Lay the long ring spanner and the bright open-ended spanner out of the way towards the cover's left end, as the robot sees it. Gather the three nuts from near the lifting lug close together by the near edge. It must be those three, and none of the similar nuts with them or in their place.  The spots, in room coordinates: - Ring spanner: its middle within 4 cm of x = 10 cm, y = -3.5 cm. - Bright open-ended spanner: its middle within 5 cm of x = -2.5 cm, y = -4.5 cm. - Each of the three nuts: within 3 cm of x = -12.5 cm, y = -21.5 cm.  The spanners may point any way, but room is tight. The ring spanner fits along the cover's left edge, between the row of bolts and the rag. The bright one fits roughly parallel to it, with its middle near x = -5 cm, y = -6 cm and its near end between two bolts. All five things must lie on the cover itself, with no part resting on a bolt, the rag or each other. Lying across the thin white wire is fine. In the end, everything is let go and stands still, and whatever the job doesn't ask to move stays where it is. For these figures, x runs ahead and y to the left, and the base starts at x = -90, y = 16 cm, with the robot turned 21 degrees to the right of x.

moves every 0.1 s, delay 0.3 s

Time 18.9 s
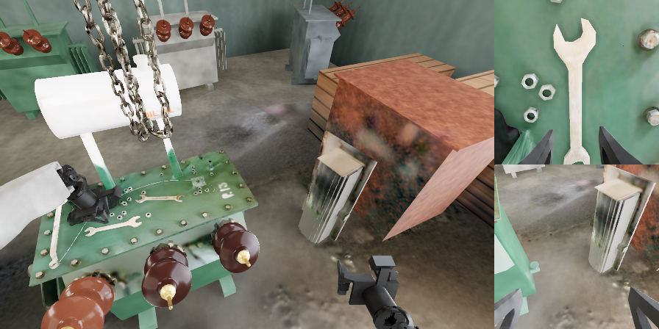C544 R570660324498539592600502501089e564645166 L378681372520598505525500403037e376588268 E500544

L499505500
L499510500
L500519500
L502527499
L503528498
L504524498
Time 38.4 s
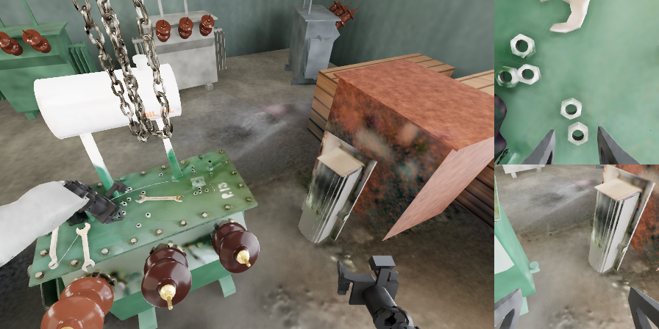C544 R570660324498539592600502501089e564645166 L381693382519594529582500443035e378590271 E500544

hold
L500501499499500499464
L500501499499500499464
L500500500500500500479
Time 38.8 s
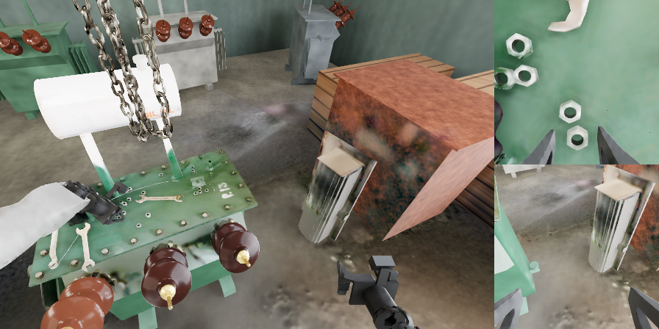C544 R570660324498539592600502501089e564645166 L380693382519594529582501443035e379590271 E500544

L500500500500500500484
L500500499500500500484
L499500499500500500484
L498493501
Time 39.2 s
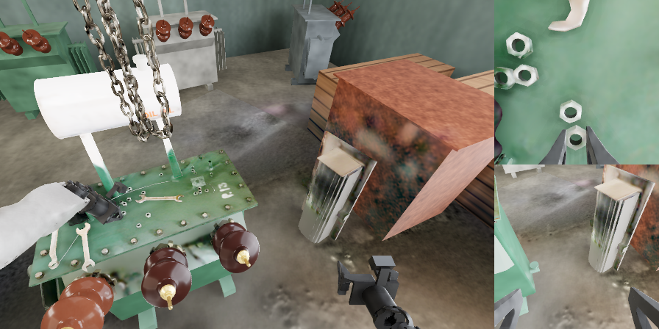C544 R570660324498539592600502501089e564645166 L381694382520594528582500443016e379590271 E500544

L498486503
L499482503
L495478503
L494485501
L495493500e498501496
L497497500e500504497
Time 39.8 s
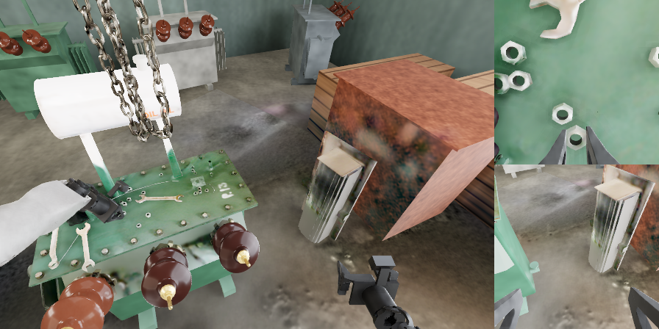C544 R570660324498539592600502501089e564645166 L382690382520594528582499442016e378589271 E500544

L500502497
L499504496
L499501498
L499498501
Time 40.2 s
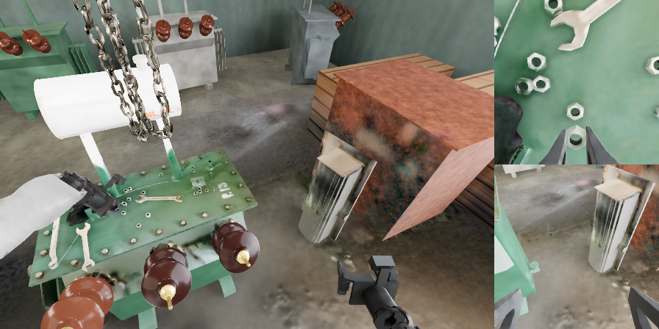C544 R570660324498539592600502501089e564645166 L381686383520593529582500443016e377588270 E500544

L499498501
hold
hold
hold
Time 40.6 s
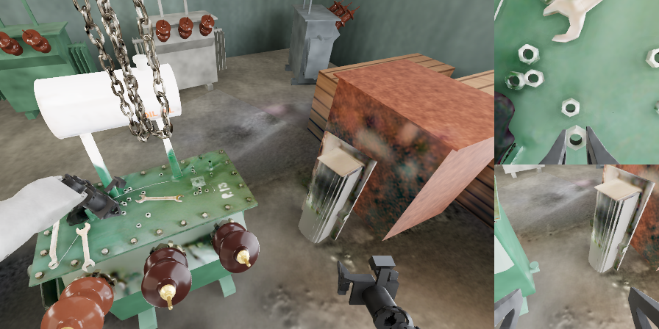C544 R570660324498539592600502501089e564645166 L381687382520594528582500442016e377588270 E500544

L504500496500498500490
L510500492500495500490
L524500482499489500490
L533501474499485500490
L542503467499484499490
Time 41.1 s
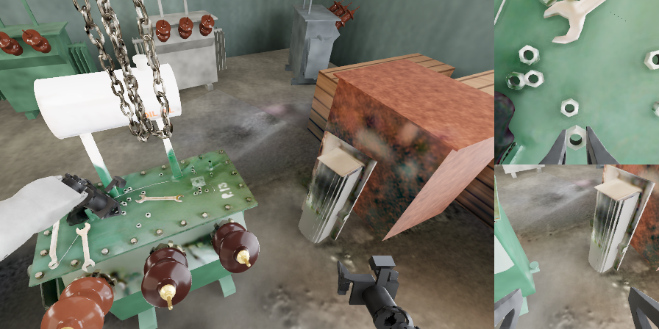C544 R570660324498539592600502501089e564645166 L383687382519594529584500445016e375589267 E500544

L543506463498483500490
L538512466498486499490
L534515472498489499490
L520518483498494500490
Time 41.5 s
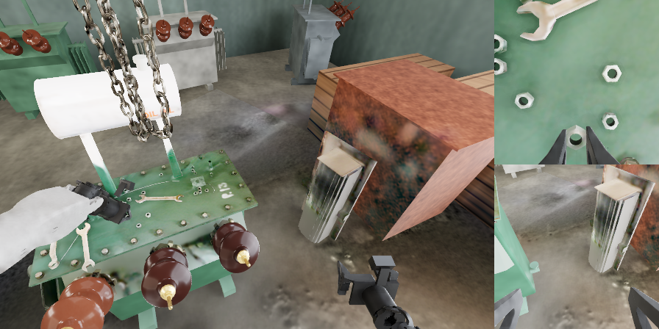C544 R570660324498539592600502501089e564645166 L396685373510594534595501468016e371590259 E500544

L510517492
L502512499
L504507503
L504504502e501495506
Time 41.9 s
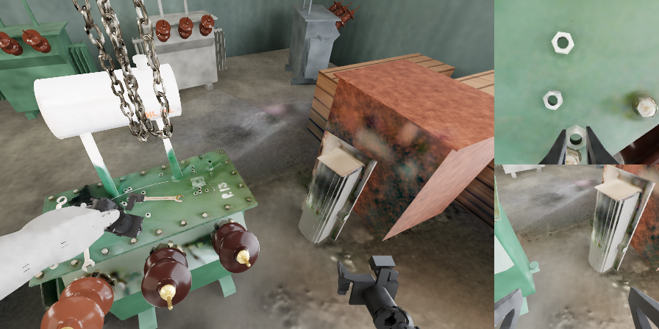C544 R570660324498539592600502501089e564645166 L404692364507595531598500478016e370593254 E500544

L504502502e500493506
L502497504501499500514
L501499503501499500513
L502500501500500500512
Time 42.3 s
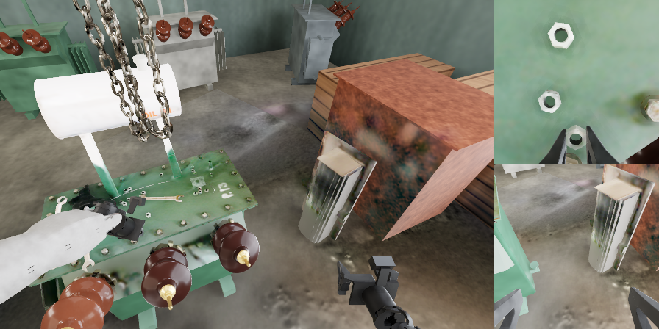C544 R570660324498539592600502501089e564645166 L405693365507594532598500478016e370594255 E500544

L502500501
hold
hold
hold
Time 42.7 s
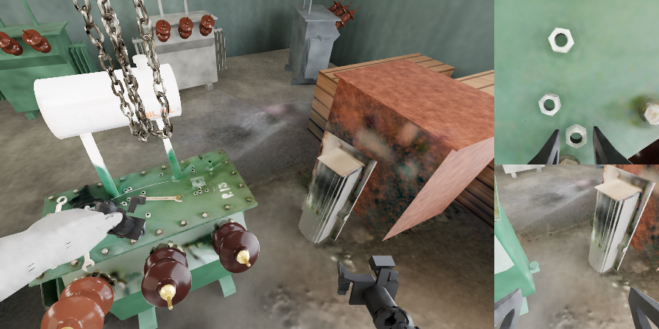C544 R570660324498539592600502501089e564645166 L404693366506594533598501479028e370593256 E500544

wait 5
L499495503
L497489507
L497479510501497500500
L499469514501494500500
L502467526500486499506
L501470537500480500506
L504483538501480500506e519504528
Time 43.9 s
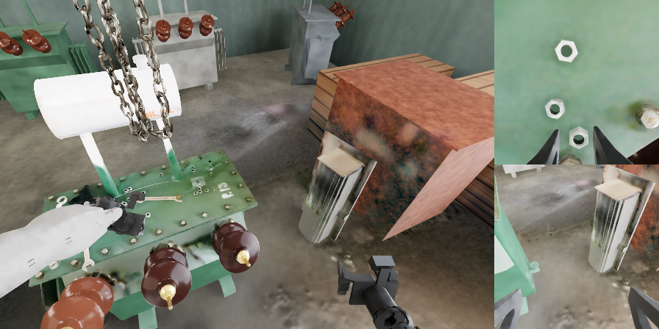C544 R570660324498539592600502501089e564645166 L405687369506594533599500483028e371592258 E500544

L514494532500484499500e521505529
L511500520500491499500
L506503510501496499500
L500508501
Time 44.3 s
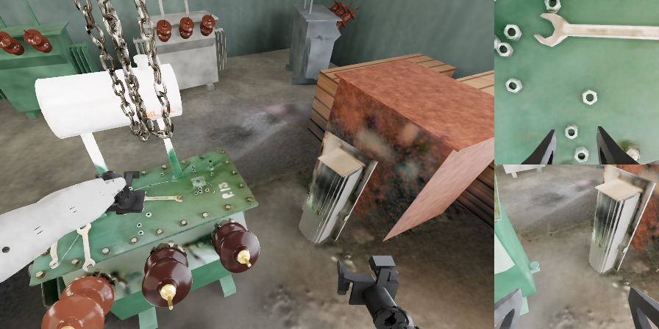C544 R570660324498539592600502501089e564645166 L404679382496594532599501511035e376593264 E500544

L495510499
L497508499e500496503
L499504499e499495503
hold
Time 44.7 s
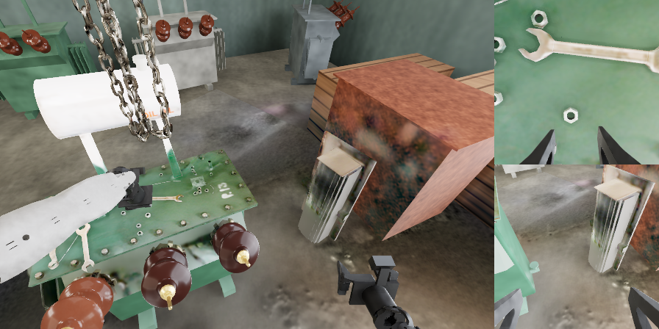C544 R570660324498539592600502501089e564645166 L406680385495594534599500514035e379595268 E500544

L499492505
L499495503
hold
hold
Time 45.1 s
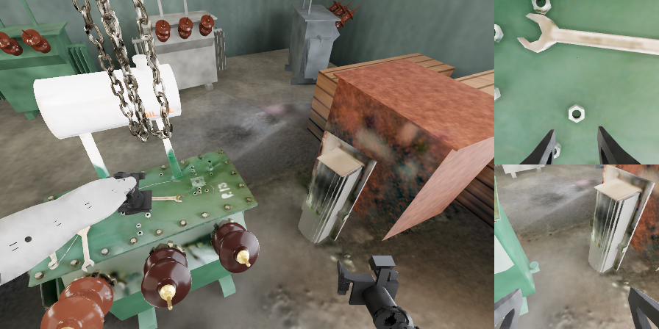C544 R570660324498539592600502501089e564645166 L406683384495594533599500515035e379594269 E500544

hold
L500507499
L500515499
L498524500
L500532498500500501500
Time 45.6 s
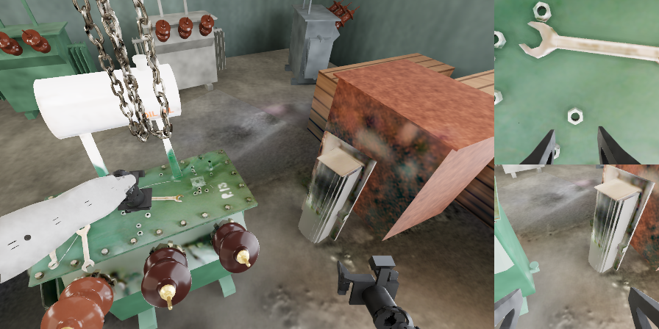C544 R570660324498539592600502501089e564645166 L406682385495594534599500515035e379594269 E500544

L503527497
L503519498
L502509500
L499504501
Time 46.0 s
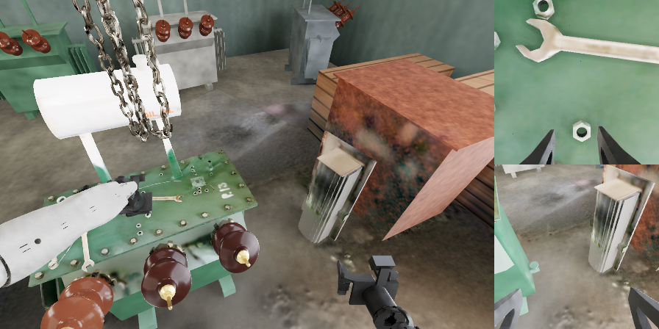C544 R570660324498539592600502501089e564645166 L405692384494594534599501515035e381597270 E500544

L500502500e500495503
Le499495503
L500501501500500500464
L499502499500500500464
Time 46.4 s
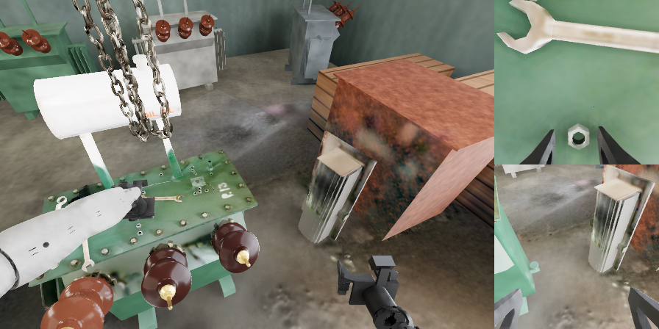C544 R570660324498539592600502501089e564645166 L405694384494594534599501515035e383598270 E500544

L500501500500500500479
L501502499500500500484
L501500500500500500484
L501500500500500500484
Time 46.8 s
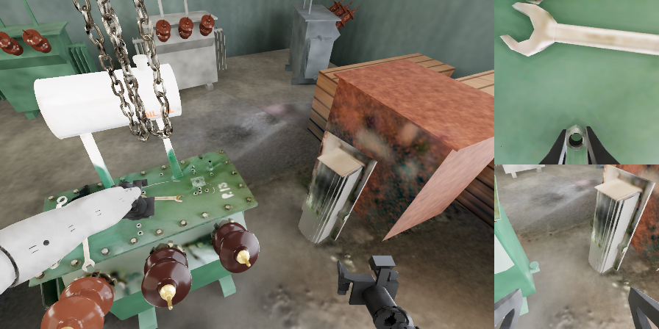C544 R570660324498539592600502501089e564645166 L405694385494594534599501515016e382597271 E500544

L500493501
L499486504
L498481503
L496479502
L494484502
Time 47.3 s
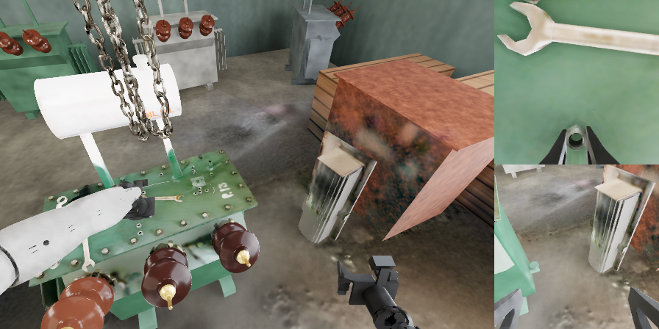C544 R570660324498539592600502501089e564645166 L406693385495594534599500515016e382597271 E500544

L493492501
L496498500
L496499500
L497499500
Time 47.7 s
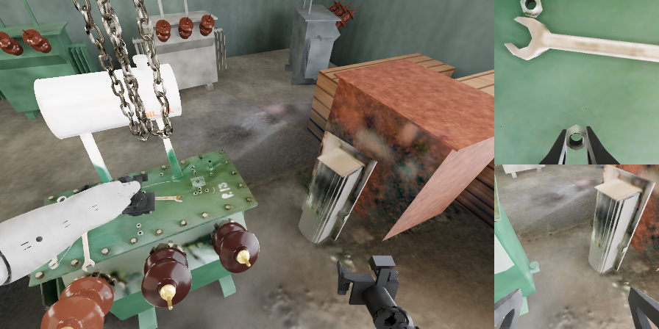C544 R570660324498539592600502501089e564645166 L407688386495594535599500514016e381595271 E500544

L497499500
L498499500
L498499500
L498500499
L498500500
L498499500
L500499500
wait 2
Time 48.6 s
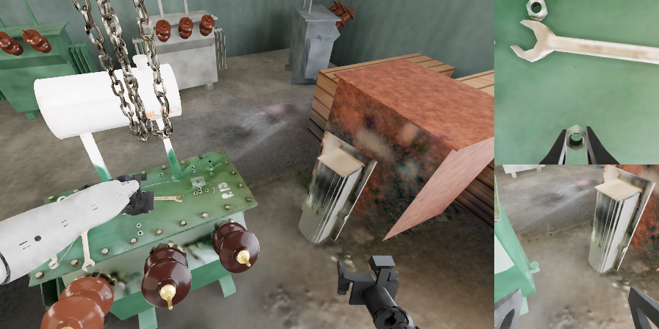C544 R570660324498539592600502501089e564645166 L406687386495594535599500515016e380595270 E500544

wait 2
L499500496500504500490
L497500492500507500490
L490499483499514500490
L485498478500519500490
L479496473500521500490
L478495472500522500490
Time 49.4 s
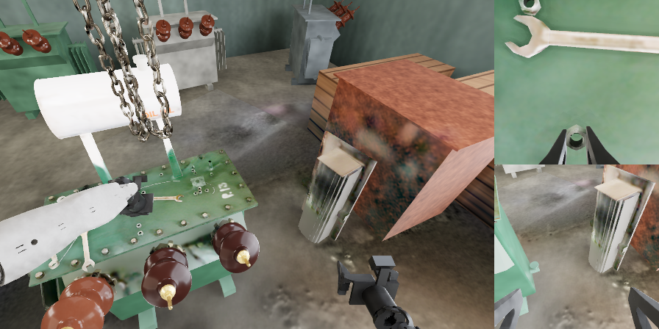C544 R570660324498539592600502501089e564645166 L406688382500594535600499503016e377592268 E500544

L480498476500520501490
L485502482501516500490
L494506492501509499490
L501511498500505500490
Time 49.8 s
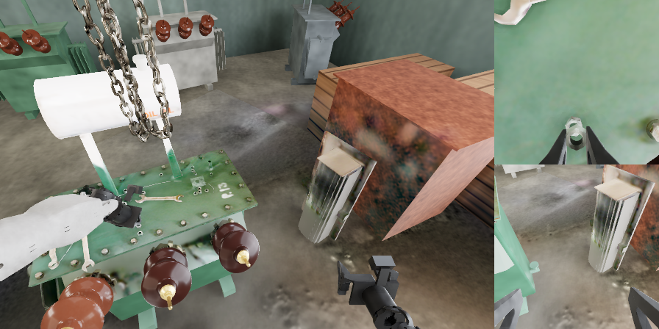C544 R570660324498539592600502501089e564645166 L398688370510594532596500471016e370587261 E500544

L504510501
L506508502
L506505502
L504503501
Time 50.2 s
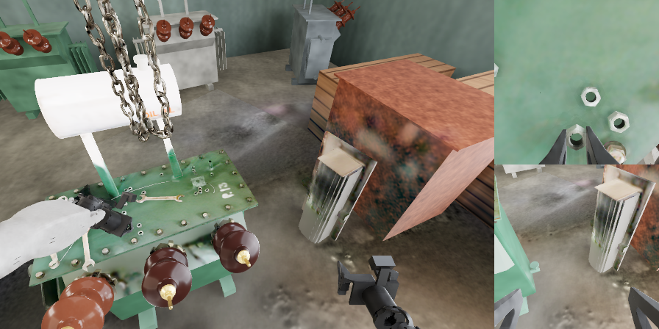C544 R570660324498539592600502501089e564645166 L395691367512594531593500463016e368585259 E500544

L503502501501500499514
L503502501501500499513
L503502500500500499512
L503501500
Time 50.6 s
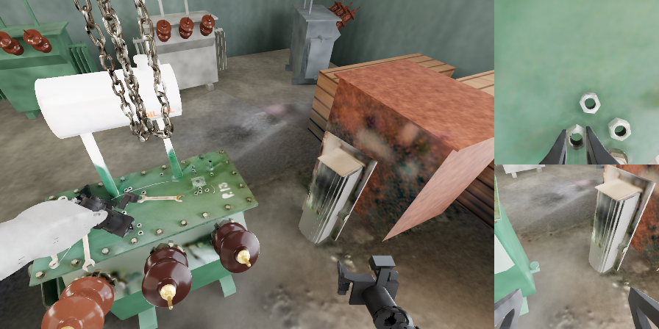C544 R570660324498539592600502501089e564645166 L396692368512594532593501462016e369585260 E500544

L503500501
L503500501
L502500500
hold
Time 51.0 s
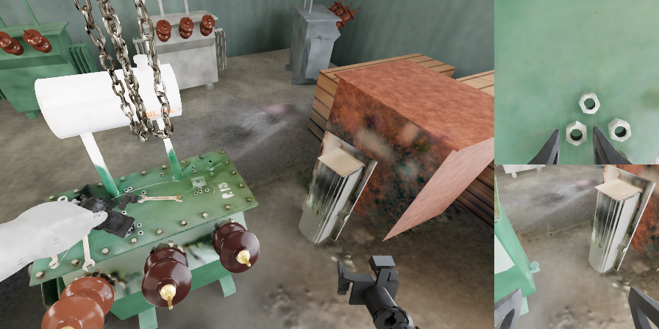C544 R570660324498539592600502501089e564645166 L396693368513594532593500462027e369586260 E500544

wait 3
L498495503
L497490507
L496478504
L495468500
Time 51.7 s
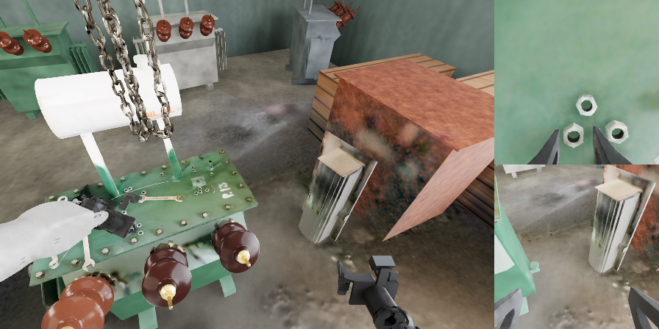C544 R570660324498539592600502501089e564645166 L397693368513594531593499462027e369585260 E500544

L492460492
L484458486
L483468484
L487477488
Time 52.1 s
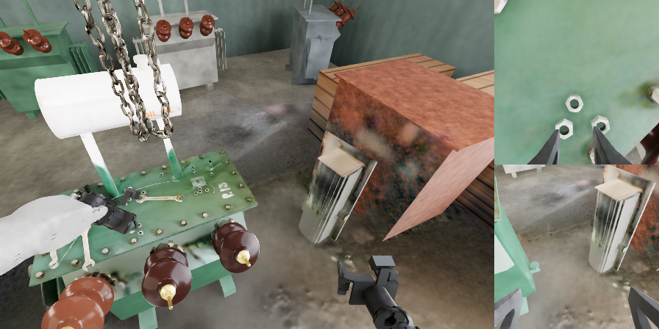C544 R570660324498539592600502501089e564645166 L399683368515594531592498461027e367582257 E500544

L493489494
L498496498
hold
hold
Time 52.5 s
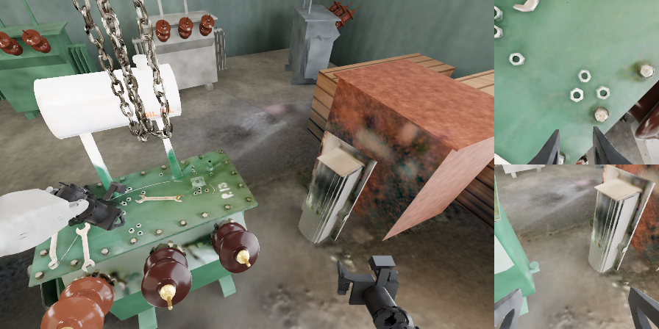C544 R570660324498539592600502501089e564645166 L393673363514594532593499462027e362576251 E500544

hold
hold
hold
hold
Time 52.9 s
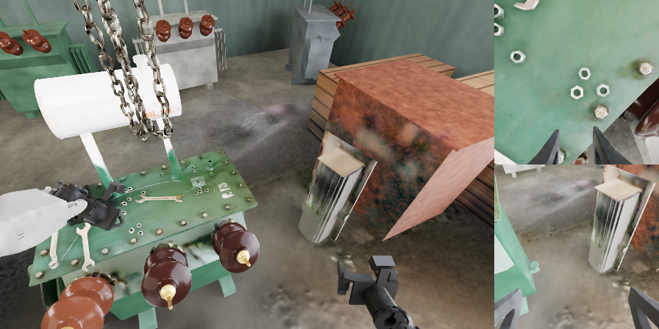C544 R570660324498539592600502501089e564645166 L394673363514594532593499462027e362576251 E500544

hold
hold
hold
hold
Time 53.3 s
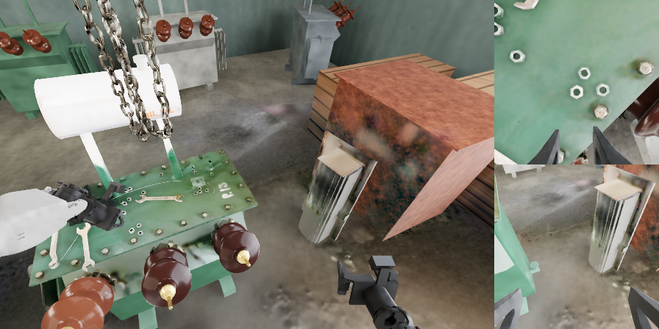C544 R570660324498539592600502501089e564645166 L394674363514594531593499462027e362576251 E500544

hold
hold
hold
hold
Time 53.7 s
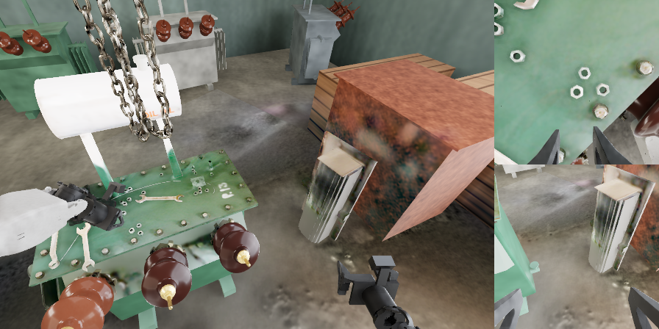C544 R570660324498539592600502501089e564645166 L394674363513594531593499462027e362576251 E500544

done
